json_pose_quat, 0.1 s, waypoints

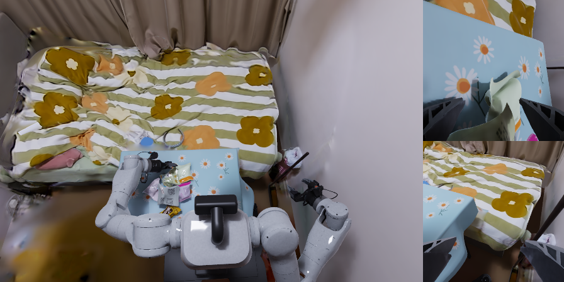R 250 -413 241, 75 31 -58, 37 -93 -2, 79. L 428 218 54, 22 -71 -66, -13 -70 70, 64. Camera -113 29 1383, 47 -3 -88, -3 -100 2
{"right": {"position": [0.250, -0.413, 0.241], "rotation": [0.093, -0.874, -0.164, -0.449], "gripper": 0.079}, "left": {"position": [0.428, 0.218, 0.054], "rotation": [0.388, 0.912, -0.018, 0.130], "gripper": 0.064}}

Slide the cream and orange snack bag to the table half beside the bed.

{"left": {"position": [0.430, 0.210, 0.050], "rotation": [0.387, 0.913, -0.018, 0.131], "gripper": 0.056}}
